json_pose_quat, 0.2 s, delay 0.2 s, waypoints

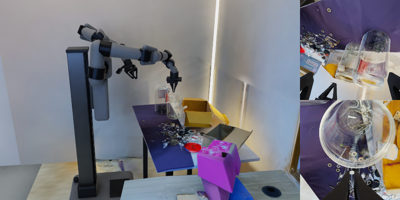R 476 78 216, 0 2 -100, 96 -28 -1, 5. L 219 261 269, 35 -40 -85, 33 90 -28, 89. Camera 72 -1744 826, 12 93 -34, 99 -13 0
{"right": {"position": [0.476, 0.078, 0.216], "rotation": [0.007, -0.799, -0.601, -0.005], "gripper": 0.005}, "left": {"position": [0.219, 0.261, 0.269], "rotation": [0.211, 0.132, 0.952, -0.179], "gripper": 0.089}}

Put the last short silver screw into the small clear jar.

{"right": {"position": [0.494, 0.113, 0.152], "rotation": [0.013, -0.789, -0.614, -0.013], "gripper": 0.000}, "left": {"position": [0.219, 0.262, 0.270], "rotation": [0.213, 0.133, 0.951, -0.180]}}
